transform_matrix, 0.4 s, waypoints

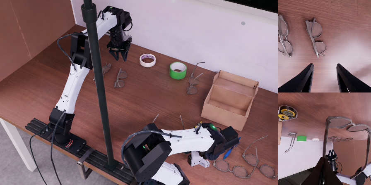R 196 -211 146, 50 65 -57, -78 62 3, 3. L 461 245 148, 0 -13 -99, 15 -98 12, 39. Camera -430 -374 1021, 60 35 -72, 50 -87 0
right matrix: -0.377 -0.783 0.495 0.196 -0.433 0.621 0.653 -0.211 -0.819 0.032 -0.573 0.146; gripper: 0.003
left matrix: 0.988 0.152 0.003 0.461 0.151 -0.980 -0.126 0.245 -0.016 0.125 -0.992 0.148; gripper: 0.039

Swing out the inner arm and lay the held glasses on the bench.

right matrix: -0.451 -0.753 0.480 0.183 -0.374 0.647 0.664 -0.210 -0.811 0.120 -0.573 0.114; gripper: 0.000
left matrix: 0.952 0.306 -0.016 0.472 0.306 -0.952 -0.005 0.273 -0.017 -0.001 -1.000 0.125; gripper: 0.040
